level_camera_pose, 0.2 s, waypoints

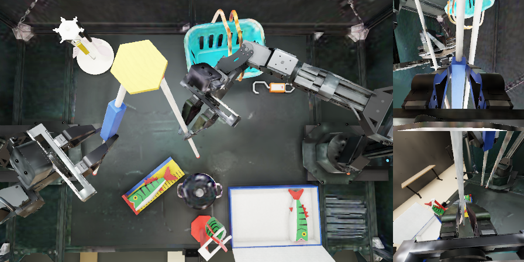R -12 567 50, -61 26 -75, -70 27 66, 8. L -160 488 38, 72 35 60, -64 1 76, 20. Camera 888, 1 100 9, 100 -1 0
R497642263439526425430527566008 L460622260572535560436501576020

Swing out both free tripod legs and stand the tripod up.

R506641265445536425432533565003 L460622260572535560435502576000
